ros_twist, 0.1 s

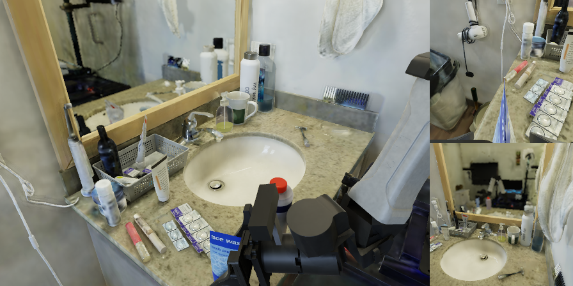R 309 321 54, 89 33 -32, 35 -94 0, 74. Camera 122 578 495, 53 -68 -50, -79 -61 -1

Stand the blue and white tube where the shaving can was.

twist: {linear: {x: 0.000, y: 0.000, z: 0.000}, angular: {x: 0.00, y: 0.00, z: 0.00}}
gripper: {position: 0.072}
